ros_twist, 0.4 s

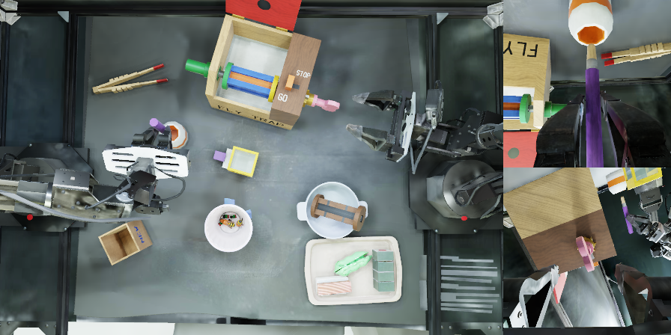R 154 -213 136, 29 96 0, -90 27 35, 64. L 112 179 154, 63 -8 -77, 6 100 -5, 14. Camera -8 -1 910, 6 0 -100, 1 -100 0

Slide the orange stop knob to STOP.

right_twist: {linear: {x: -0.032, y: 0.006, z: 0.120}, angular: {x: -0.57, y: 0.10, z: 0.09}}
right_gripper: {position: 0.064}
left_twist: {linear: {x: 0.000, y: 0.000, z: 0.000}, angular: {x: 0.00, y: 0.00, z: 0.00}}
left_gripper: {position: 0.000}
